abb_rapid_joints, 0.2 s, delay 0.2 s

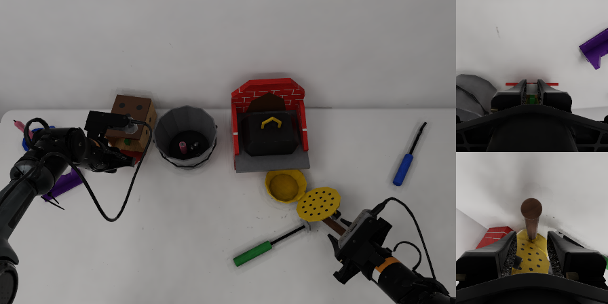R joints -1 92 -16 -36 -33 -20, 303 -236 63, 67 29 -68, -68 61 -41, 35. L joints -1 118 -83 -6 42 9, 461 261 77, 30 -5 -95, 15 99 0, 16. Camera 143 -3 776, 44 0 -90, 0 -100 0
T_ROB_R: MoveAbsJ [-1.0,92.3,-16.4,-35.6,-32.5,-20.0], vmax, fine, tool0;
T_ROB_R: g_MoveTo 35.3;
T_ROB_L: MoveAbsJ [-1.0,118.3,-82.8,-5.9,42.0,8.9], vmax, fine, tool0;
T_ROB_L: g_MoveTo 15.7;

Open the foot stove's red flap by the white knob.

T_ROB_R: g_MoveTo 35.5;
T_ROB_L: MoveAbsJ [-0.9,119.7,-78.7,-5.4,41.9,8.8], vmax, fine, tool0;
T_ROB_L: g_MoveTo 10.4;
